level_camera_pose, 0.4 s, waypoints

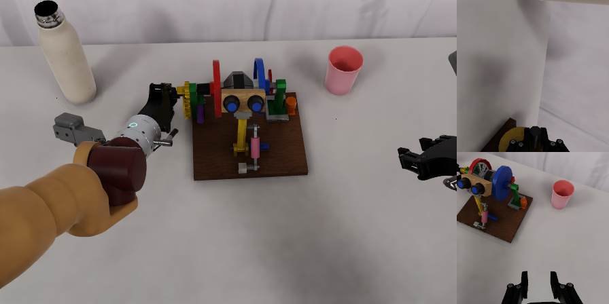R 255 574 344, -30 74 60, 90 0 45, 29. L -104 708 540, 21 48 85, -4 -87 49, 13. Camera 774, 0 86 51, 100 0 0
R564644336470574560590500545029 L474677385521548585496413549013

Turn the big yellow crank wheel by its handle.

R564644336470574560590500544029 L474676382521547585496413549000
